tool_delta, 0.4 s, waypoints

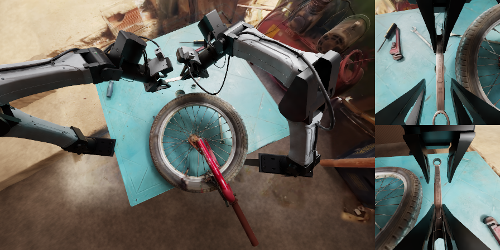R -38 496 324, -78 59 -23, -29 -2 96, 14. L -110 497 306, 60 77 21, 30 3 -95, 47. Camera 632, -4 97 24, 100 5 0

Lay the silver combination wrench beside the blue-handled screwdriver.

R496498502501499501486 L501501500499500500501
